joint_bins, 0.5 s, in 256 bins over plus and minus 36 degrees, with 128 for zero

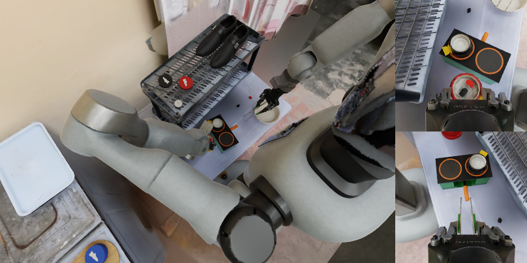R joints 63 33 -152 127 57 -15 -6, 247 -252 204, 8 30 -95, 96 -27 0, 37. L joints 145 69 -54 -121 -98 5 -20, 285 43 158, 12 -35 -93, -95 -32 0, 60. Camera 88 256 1091, 27 -21 -94, -62 -79 0

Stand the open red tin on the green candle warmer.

128 128 128 128 128 128 128 87 177 161 74 145 99 152 81 122
